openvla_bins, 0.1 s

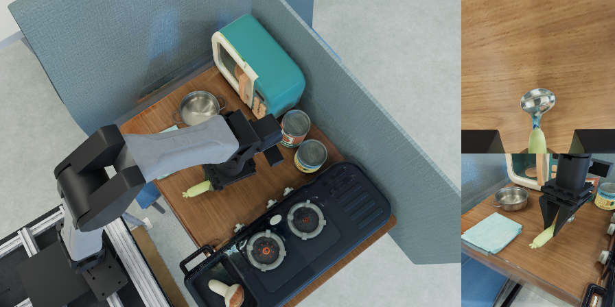R -48 67 865, -8 34 94, 43 86 -27, 18. Camera 889, 0 -30 -95

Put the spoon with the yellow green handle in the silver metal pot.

126 119 128 128 132 142 0
